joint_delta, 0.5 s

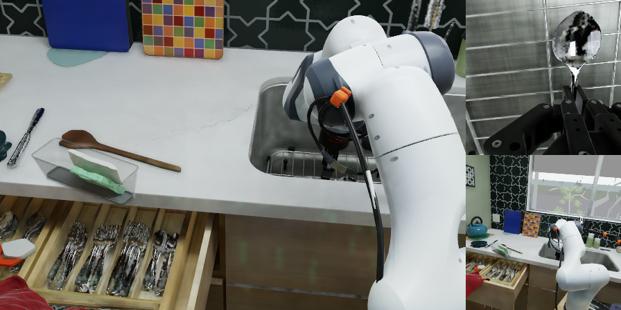R joints -37 50 -17 -94 31 139 -94, 422 -532 54, 7 4 -100, -35 94 1, 9. Camera -19 553 1002, 44 -66 -61, -83 -56 0

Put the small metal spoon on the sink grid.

R502497499497500500500494
